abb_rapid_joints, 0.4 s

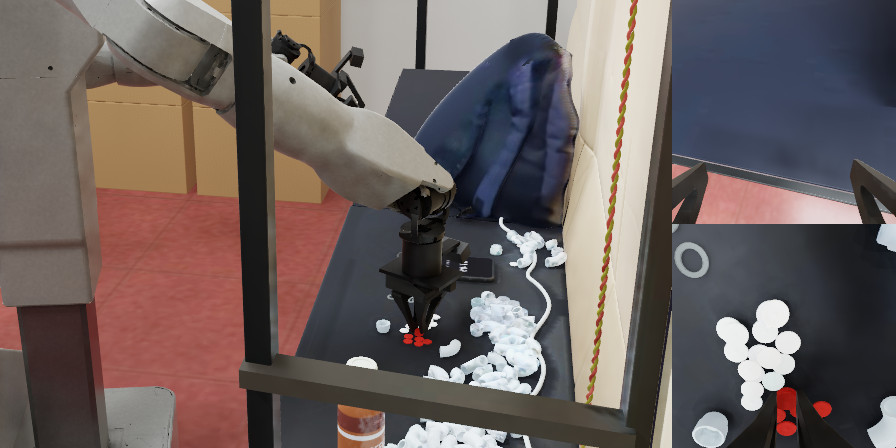R joints -55 -48 91 58 -33 -42 39, 604 -421 17, 0 1 -100, 74 -68 -1, 12. L joints -6 9 -1 -98 1 40 0, 593 280 118, 78 6 -62, -3 -99 -14, 89. Torso joints -202. Base. Camera 364 -1785 781, 8 91 -40, 100 -9 0
T_ROB_R: MoveAbsJ [-55.3,-47.8,91.1,58.2,-33.1,-42.0,39.2], vmax, fine, tool0;
T_ROB_R: g_MoveTo 11.9;
T_ROB_L: MoveAbsJ [-6.2,8.9,-0.7,-97.9,0.5,40.3,0.2], vmax, fine, tool0;
T_ROB_L: g_MoveTo 89.4;
Set_torso [-202.3];
Set_base [0.0,0.0,0.0];

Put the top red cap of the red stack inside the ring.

T_ROB_R: MoveAbsJ [-55.6,-49.0,91.3,61.2,-32.6,-43.8,39.2], vmax, fine, tool0;
T_ROB_R: g_MoveTo 7.9;
T_ROB_L: g_MoveTo 89.2;
